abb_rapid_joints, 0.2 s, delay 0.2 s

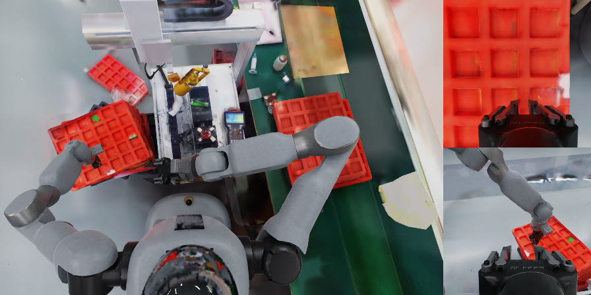R joints -146 -63 91 129 89 -16 8, 243 158 246, 0 77 -64, 100 0 0, 40. L joints 45 -40 32 -52 -3 19 43, 347 477 -237, -1 0 -100, -90 -44 1, 18. Camera 156 4 1161, 19 -14 -97, -2 -99 13
T_ROB_R: MoveAbsJ [-145.6,-62.6,91.2,129.2,88.6,-16.1,8.5], vmax, fine, tool0;
T_ROB_R: g_MoveTo 40.1;
T_ROB_L: MoveAbsJ [44.7,-39.6,32.3,-52.5,-2.7,19.4,42.5], vmax, fine, tool0;
T_ROB_L: g_MoveTo 18.0;

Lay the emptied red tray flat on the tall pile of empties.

T_ROB_R: g_MoveTo 42.3;
T_ROB_L: MoveAbsJ [44.3,-40.1,32.4,-51.3,-2.6,18.9,42.8], vmax, fine, tool0;
T_ROB_L: g_MoveTo 0.0;
